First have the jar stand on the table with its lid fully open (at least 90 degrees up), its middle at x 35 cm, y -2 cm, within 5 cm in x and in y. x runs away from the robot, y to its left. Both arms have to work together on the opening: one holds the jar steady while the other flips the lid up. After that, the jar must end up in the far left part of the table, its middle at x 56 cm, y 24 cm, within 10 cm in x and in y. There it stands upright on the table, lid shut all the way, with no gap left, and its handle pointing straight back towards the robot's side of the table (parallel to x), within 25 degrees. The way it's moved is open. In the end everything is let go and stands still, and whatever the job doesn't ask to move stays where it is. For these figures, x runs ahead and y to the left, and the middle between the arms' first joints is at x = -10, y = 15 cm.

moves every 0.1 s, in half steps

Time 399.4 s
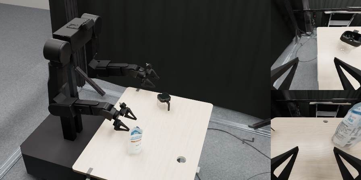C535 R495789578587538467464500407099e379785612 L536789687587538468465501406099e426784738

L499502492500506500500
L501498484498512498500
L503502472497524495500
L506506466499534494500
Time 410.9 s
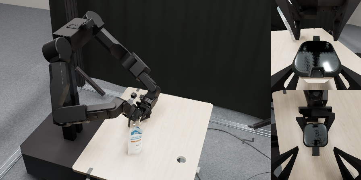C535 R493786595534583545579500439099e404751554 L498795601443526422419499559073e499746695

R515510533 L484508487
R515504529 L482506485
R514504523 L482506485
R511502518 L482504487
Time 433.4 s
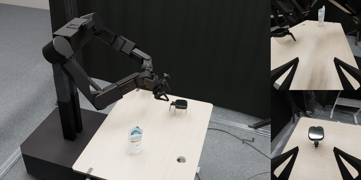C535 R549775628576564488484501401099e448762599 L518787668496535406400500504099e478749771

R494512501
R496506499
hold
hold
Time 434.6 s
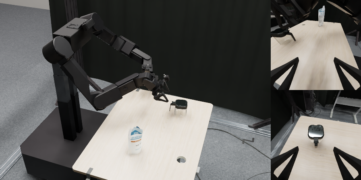C535 R549776628575565488484500401099e447763599 L518787668496535406400500504099e478749771

hold
hold
hold
hold
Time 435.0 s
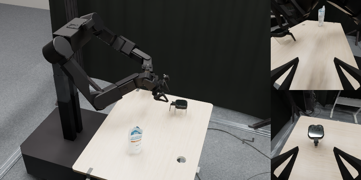C535 R548776628575565488484500401099e447763599 L518787668496535406400500504099e478749771

done
